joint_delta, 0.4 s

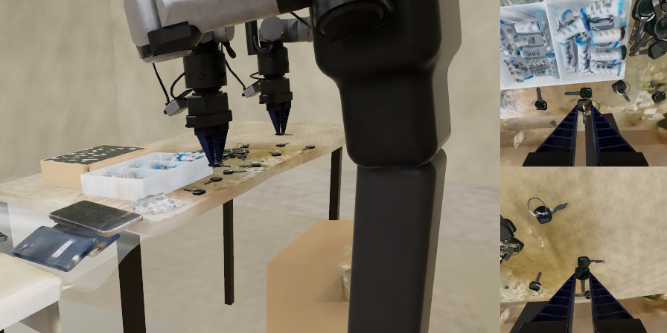R joints -50 -69 39 -92 -81 94 -51, 354 -342 47, -5 0 -100, -14 -99 1, 22. L joints -79 39 -66 -98 82 90 18, 323 49 48, -5 -1 -100, -7 -100 1, 22. Camera -235 892 298, 47 -84 -25, -87 -49 0

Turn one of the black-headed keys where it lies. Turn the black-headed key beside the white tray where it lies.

R458475548484475493341488 L478499499500515513667488
